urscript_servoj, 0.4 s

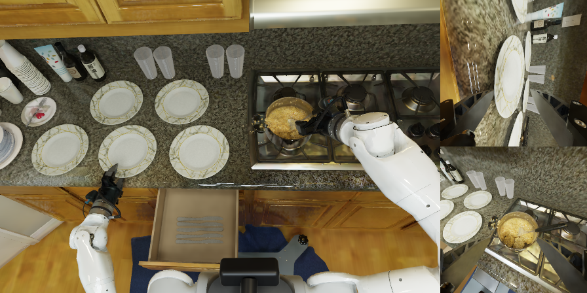R joints 78 -38 -64 -103 132 46 -5, 528 -216 309, 65 28 -71, 39 -92 0, 84. L joints 120 -50 -131 -102 -142 24 28, 474 502 48, 93 -4 -36, 36 -1 93, 68. Camera 0 6 1144, 46 7 -88, 0 -100 -8
servoj([1.3623, -0.6591, -1.1085, -1.7991, 2.2977, 0.8042, -0.0932]) # right
rq_move(1) # right
servoj([2.0983, -0.8741, -2.2915, -1.7755, -2.4836, 0.4261, 0.4962]) # left
rq_move(47) # left

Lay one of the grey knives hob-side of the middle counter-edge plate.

servoj([1.3666, -0.6651, -1.1142, -1.7985, 2.3003, 0.8002, -0.0883]) # right
servoj([2.1319, -0.8988, -2.3273, -1.7979, -2.4865, 0.4472, 0.4985]) # left
rq_move(49) # left
